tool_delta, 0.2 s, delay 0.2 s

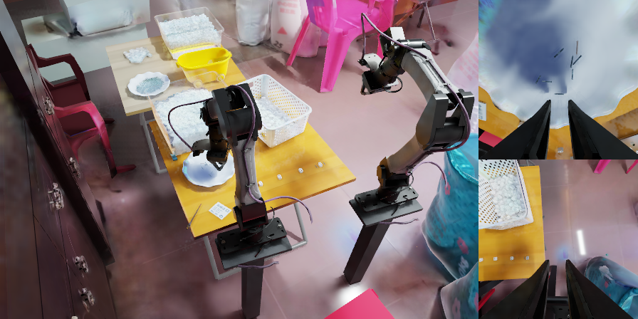R 419 732 1015, -17 87 45, 94 1 34, 23. L -73 958 894, 1 100 -1, 18 1 98, 24. Camera 991, 0 72 69, 100 1 0

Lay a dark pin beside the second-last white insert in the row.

R500500500500500500501 L504498510500500502500
